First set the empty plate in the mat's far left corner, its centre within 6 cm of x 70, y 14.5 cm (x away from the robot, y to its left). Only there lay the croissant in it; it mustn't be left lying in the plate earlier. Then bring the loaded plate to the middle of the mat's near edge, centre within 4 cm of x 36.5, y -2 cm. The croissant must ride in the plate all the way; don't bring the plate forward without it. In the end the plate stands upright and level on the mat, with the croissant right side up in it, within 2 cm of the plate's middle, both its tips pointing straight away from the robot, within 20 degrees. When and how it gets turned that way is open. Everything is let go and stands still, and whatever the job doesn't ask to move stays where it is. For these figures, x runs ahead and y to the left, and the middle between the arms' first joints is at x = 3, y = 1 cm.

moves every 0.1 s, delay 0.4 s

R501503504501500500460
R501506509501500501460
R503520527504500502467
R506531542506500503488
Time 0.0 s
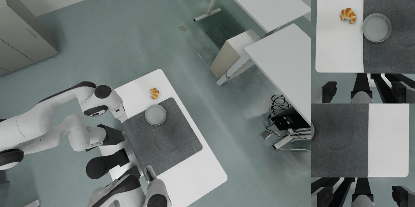C573 R498707196500600499549500413079e393648139 L440707303502600500546499411079e332649248

R508540553507501504505
R509541555507501505500
R508539557508500504500
R508540556509501504500
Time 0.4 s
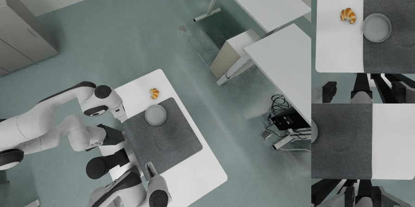C573 R499712203498600503549504413023e398646141 L440707303502600500546499411079e332649248

R508540556509501504500
R509540556508500504500
R509540557508500504500
R509539557509500505500
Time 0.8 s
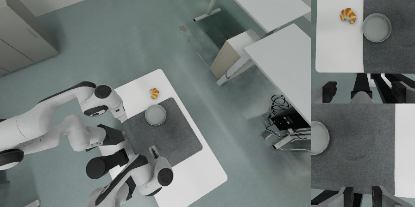C573 R502730226491599514548517414024e416640151 L440707303502600500546499411079e332649248

R509540556509500505500
R509540557508501504500
R508540557508501504500
R508538556509500504500
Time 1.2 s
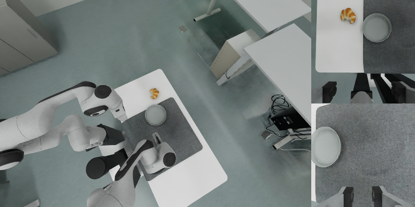C573 R505747250485595526546530416024e435641167 L440707303502600500546499411079e332649248

R508530543507500504500
R507522533505500503500
R503509516
R501502506
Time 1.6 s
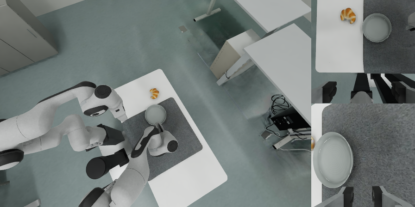C573 R507764273480591537543542420024e452649184 L440707303502600500546499411079e332649248

hold
hold
hold
hold
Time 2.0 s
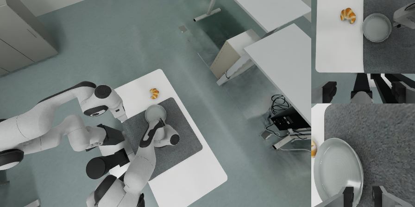C573 R509772284476588542541548423024e461657193 L440707303502600500546499411079e332649248

R500500501
R500499503
R498508507
R496516510
R495524512
R496522512
R498512508501500500475
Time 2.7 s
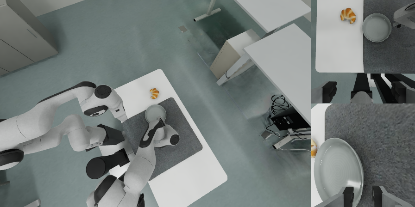C573 R509772284476588542541548423024e461657193 L440707303502600500546499411079e332649248

R499506504501500500475
R500501502500500500488
R500501501500500500495
R500501501500500500495
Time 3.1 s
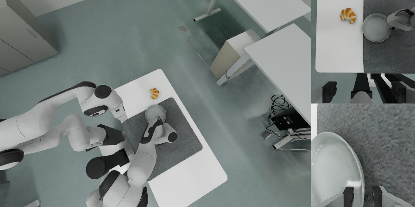C573 R507780288476588542541548423018e463661197 L440707303502600500546499411079e332649248

R500501501500500500495
R501497501 L503503503500498500500
R501492501 L506507506500497500500
R507479503502500501495 L519521518500490500500
R513468503503500502495 L529532528500483501500
R530473507503500502494 L538541535500480501500
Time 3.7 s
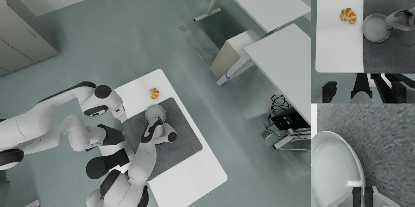C573 R507781289477587543541549423005e464662197 L440707303502600500547499412079e333648249

R541486511 L541541536500479501500
R548503515 L540540537500479500500
R548510516 L540541538500479500500
R538515513498500500494 L540541538500478500500
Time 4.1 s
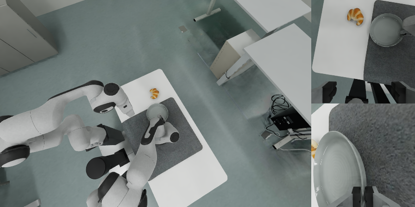C573 R511772290476586546541552425005e464661196 L449718311502600500562499422079e345644253

R529518510497500499494 L540541537500478501500
R513519506497500499494 L540541538500479501500
R505517503497500499494 L541541538500479501500
R501511500 L541542538500478501500
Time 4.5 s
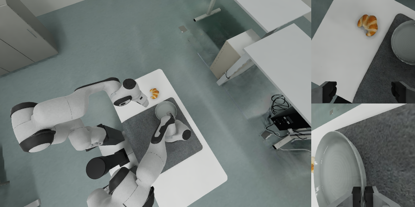C573 R530772295476585546540552425005e471668199 L465736327501600500584499446079e370640268

R501506500 L540542538500478501500
L536537534500481500500
L532531530500484500500
L519517518500490500500
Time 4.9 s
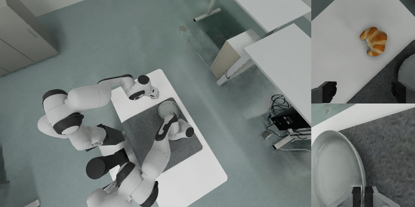C573 R535780297476587543541549423005e475676202 L481754342500600500597500477079e393646284

L509508509500496501500
hold
hold
hold
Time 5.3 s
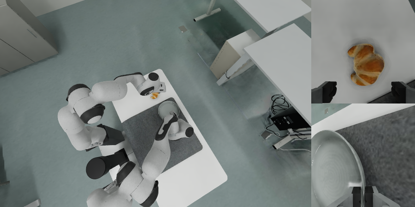C573 R535781297477587543541549423005e475676203 L495769355500600500600500503079e409658296

hold
hold
hold
R500499500500500500523 L502503503
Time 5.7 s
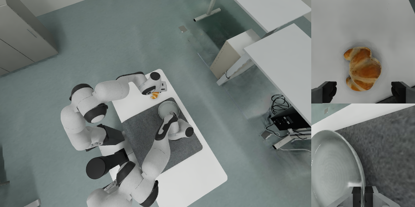C573 R535781297477587543541549423005e475676203 L496770357500600500600500505079e412660298

R500499500500500500523 L503505505500499500500
R500499500500500500520 L503517504
L502526502
R500498500 L501532500
R500498499 L501530501
R503487494 L501517501500500499495
R506477488 L501508501500500499495
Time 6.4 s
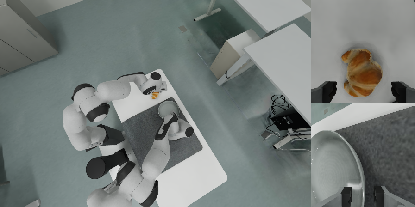C573 R535781297477587543541549423028e475676203 L497774358499600500600501506079e413663299

R509472480 L501501500500500499495
R510476477 L500500500500500500495
R518483463 L500500500500500500495
R525485451 L500500500500500500495
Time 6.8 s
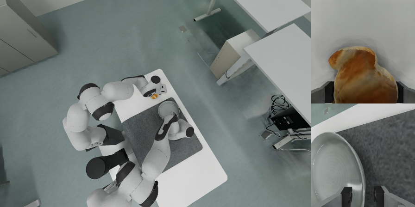C573 R536778296477587543541549423028e475675202 L497785358500600500600500507072e417667302

R522489456 L500500500500500500495
R512492473 L500500500500500500495
R501498494 L500500500500500500495
L500500500500500500495
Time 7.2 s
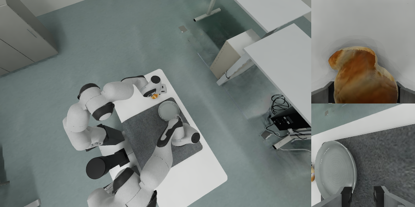C573 R543768284477588543541548423028e474668196 L497785358500600500600500507065e417667302

L500500500500500500507
hold
hold
L500495500
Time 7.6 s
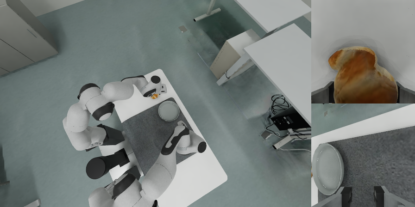C573 R548766273477587543541549423028e475665190 L497785358500600500600500507064e417667302

L500490500
L500474500
L499462499
L501464496499507500500
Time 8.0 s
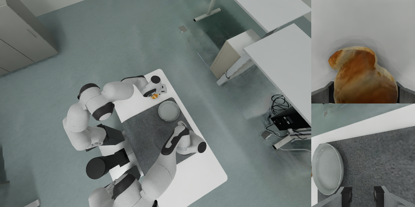C573 R548766273477587543541548423028e475665190 L497785358500600500600500507064e417667301

L503476492499513500500
L509493485499526500500
L512499480500538500500
L514499477500542500500
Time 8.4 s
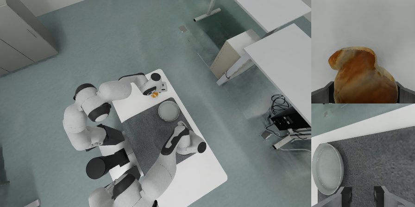C573 R548766273477587543541549423028e474665190 L498773358500600500600500504064e414663299

L514499478500543500500
L514500478500544500500
L515500478499544500500
L515500478499544500500
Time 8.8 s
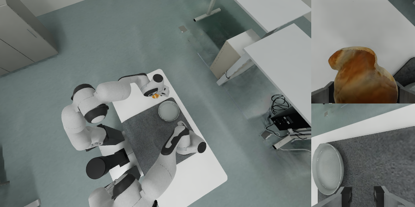C573 R548766273477587543541549423028e474665190 L502769351499600500592500460064e413661298

L515499479500544500500
L515499478500544499500
L515500478499544500500
L515500479499544500500
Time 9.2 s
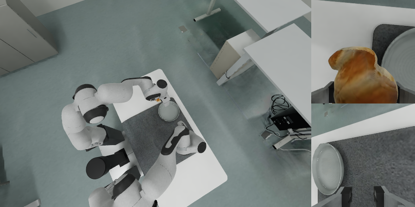C573 R548766273477587543541549423028e474665190 L507769342499600500554500416064e413661297

L515500479500543500500
L515501477500544499500
L515503477500544500500
L514508481499540500500
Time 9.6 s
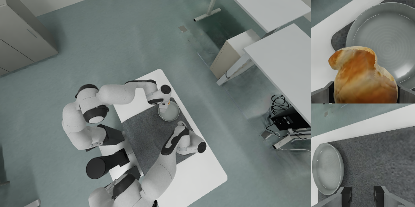C573 R548766273477587543541549423028e474665190 L515769331499600500480500402064e414663298

L514512483499537500500
L509510490500524500500
L505506495500511500500
L501500499500504500500
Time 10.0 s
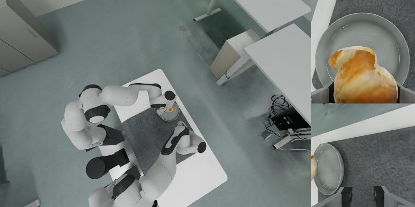C573 R548766273477587543541549423028e474665190 L521771320499600500424500435064e417665299

hold
hold
hold
L501501501
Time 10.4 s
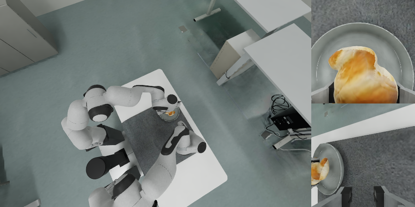C573 R548766273477587543541549423028e474665190 L524775316499600500408499461064e419669301

L502504501
L502512501
L503517501
L502514502
L502508501
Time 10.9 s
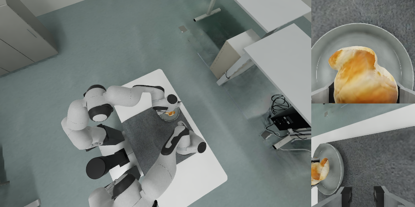C573 R548766273477587543541549423028e474665190 L524775316499600499408499461064e420669301

hold
hold
hold
hold
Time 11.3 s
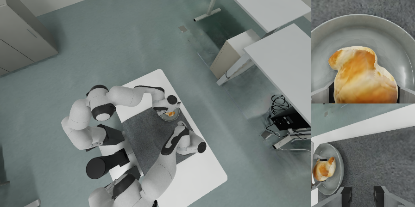C573 R548766273477587543541549423028e474665190 L525781317499600499408499461064e421672302

hold
L500499500501500499515
L500498500501500499515
L499499500500500500510
hold
L499490500
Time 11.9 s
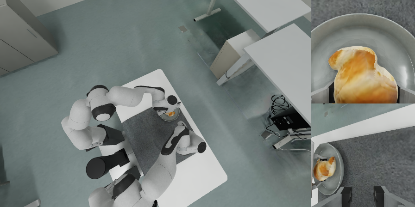C573 R548766273477587543541549423028e474665190 L525781317499600500408499461066e422672302

L500481500
L499464501
L498455501
L489462511
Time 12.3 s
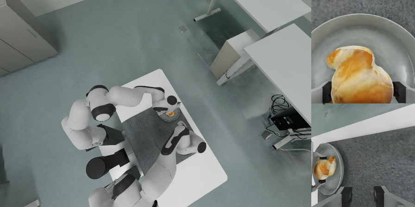C573 R548766273477587543541549423028e474665190 L525780317500600500408500461079e421671302

R500500501 L480474520
R496502508 L466485536
R492504516 L459484545
R486509530 L455481549
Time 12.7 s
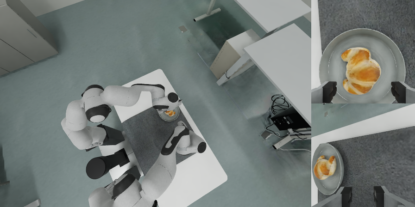C573 R548766273477587543541549423028e474665190 L524765318500600501408500461078e416666300

R482512539 L457482546
R483511537 L463485539
R487509531 L468487534
R495505516 L481492518
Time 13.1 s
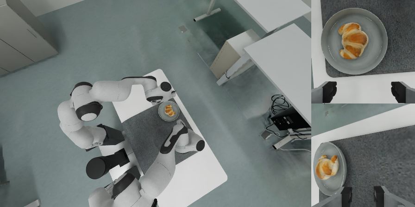C573 R545766278477587543541549423028e474666192 L510757335499600500408499461078e407658300

R499503508 L492497506
L500500498
hold
hold
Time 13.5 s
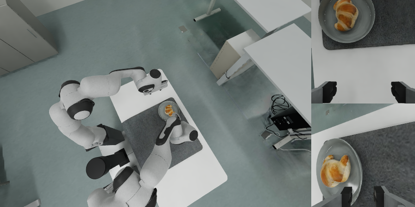C573 R538770291477587543541549423028e474670198 L496751351500600500408500461078e398653300

hold
hold
hold
hold
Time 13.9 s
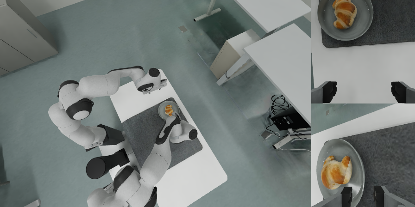C573 R538771292477587543541549423028e474671199 L495750352500600500408500461078e397653300

hold
R500503501
R500505502
R498513506
R496518509
R495521511
R495519511
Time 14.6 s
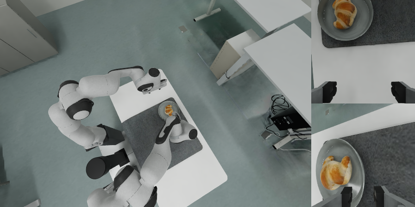C573 R538771293477587543541549423028e474671199 L495750352500600500408500461078e397653300

R498511507500500500471
R499506504500500500471
R500501501501500500488
R500500500500500500494
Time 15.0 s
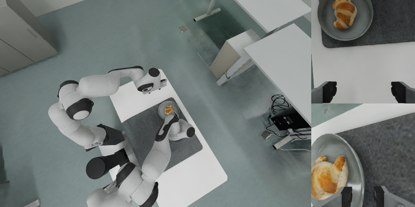C573 R536779296477588542541548423028e475675202 L495750352500600500408500461078e397653300

R500500500500500500494
R500500500500500500494
R500496500
R500491500501500500494
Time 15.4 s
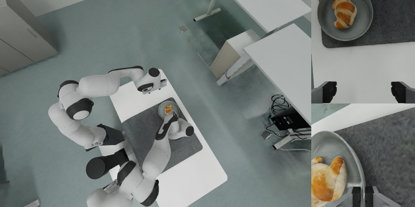C573 R536781298477588542541548423006e476677203 L495750352500600500408500461078e397653300

R495478494503500501494
R490468487504501502494
R480473471504500502494
R472484461
R466497455
R466498456
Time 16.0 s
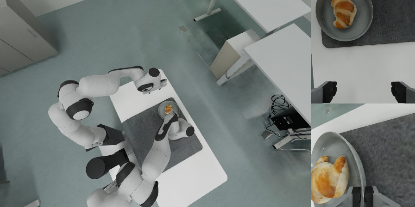C573 R535776297476587544541550424006e474674201 L495750352500600500408500461078e397653300

R466498457
R467498456
R467499456
R467499455
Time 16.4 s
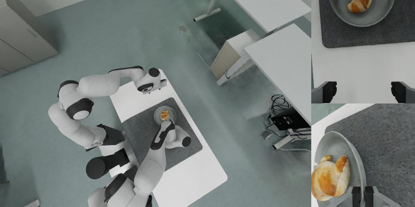C573 R524770281475585546540552425006e467660191 L495750352500600500408500461078e397653300

R467499455
R467498456
R467498456
R467499456
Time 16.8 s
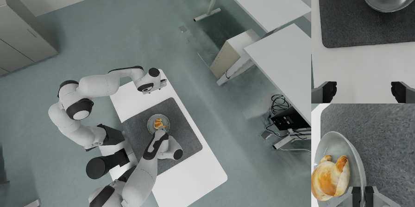C573 R510770263474585546540552425006e457650182 L495750352500600500408500461078e397653300

R468504456
R468508457
R475515465499500499494
R482518473498500498494
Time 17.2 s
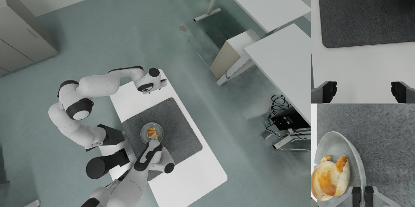C573 R497770245475585546540552425006e445644174 L495750352500600500408500461078e397653300

R492519488497500498494
R496519497
R500512502499500499494
R501507500
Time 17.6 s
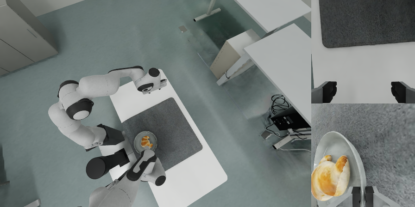C573 R485775229475586545541551424006e437641168 L495750352500600500408500461078e397653300

hold
R499501498
R499501498
R499501498
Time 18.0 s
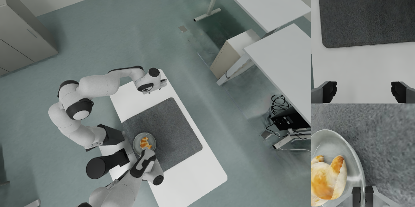C573 R484781227476587543541549423006e441642171 L495750352500600500408500461078e397653300

R499501498
R499501498
hold
hold
hold
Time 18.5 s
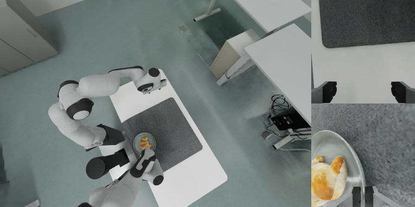C573 R484781227476587543541549423005e441642171 L495750352500600500408500461078e397653300

hold
R500500500499500500522
R500500500500500500522
R500499500500500500520
R503498503
R504491499
R504485494
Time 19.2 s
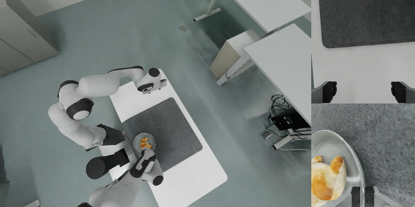C573 R483781226477587542541548423017e440642171 L495750352500600500408500461078e397653300

R508468484500500500540
R510456478500500500540
R511452476500500500536
R509456478500500501515
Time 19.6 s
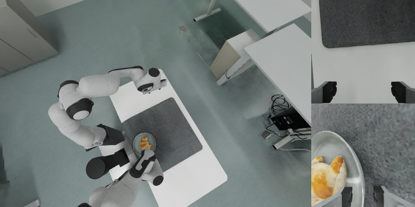C573 R484781227477587543541548423028e440642171 L495750352500600500408500461078e397653300

R506474486499500501506
R504486492
R501497499
hold
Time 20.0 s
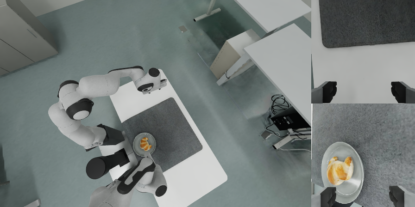C573 R489763218478587543542549423073e422639159 L495750352500600500408500461078e397653300

hold
hold
hold
hold
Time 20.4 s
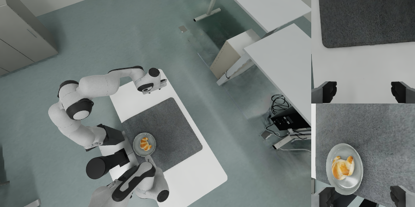C573 R490757215477588543541548423075e416640156 L495750352500600500408500461078e397653300

hold
hold
hold
hold
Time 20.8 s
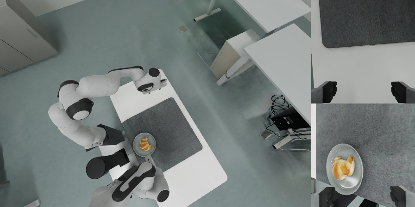C573 R490757215477587543541548423075e416640156 L495750352500600500408500461078e397653300

hold
hold
hold
hold
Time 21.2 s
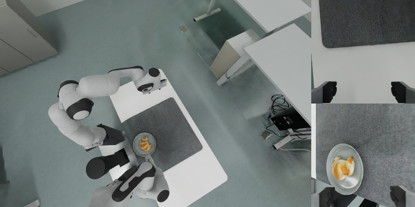C573 R490757215477587543541548423075e416640156 L495750352500600500408500461078e397653300

hold
hold
hold
hold
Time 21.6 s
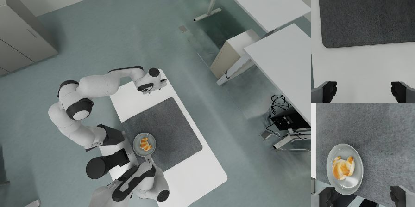C573 R490757215477587543541548423075e416640156 L495750352500600500408500461078e397653300

done
